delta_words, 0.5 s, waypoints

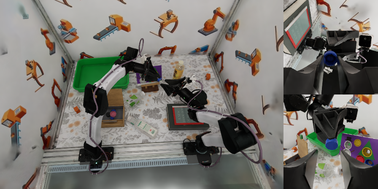R 114 697 506, -72 -30 62, 57 23 78, 44. L 73 700 544, 96 28 -10, 29 -95 8, 25. Camera 950, -2 85 52, 100 2 0

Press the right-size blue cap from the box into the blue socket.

R left 16 away 18 cw 1 open 1 L close 6
